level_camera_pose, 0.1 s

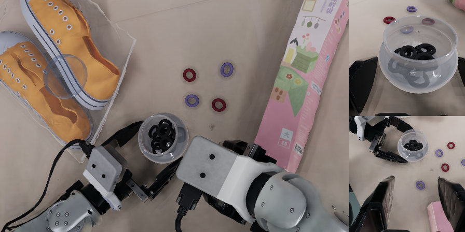R -139 582 78, -64 67 37, 49 -1 87, 49. L -252 693 129, 65 34 68, 72 0 -69, 80. Camera 713, -30 93 23, 95 31 0
R465646269436567537549499587049 L437673282565534568572500431080

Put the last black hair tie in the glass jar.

R465646269436567536549500587050 L434668279566531568572499431082
